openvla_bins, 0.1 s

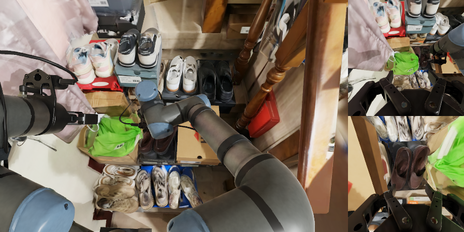R -90 21 876, 1 35 94, -100 -8 4, 76. L -280 6 535, 4 2 100, 100 5 -4, 88. Camera 1355, -2 -50 -87

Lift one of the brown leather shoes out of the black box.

131 136 142 125 131 132 220 128 128 128 128 128 128 255
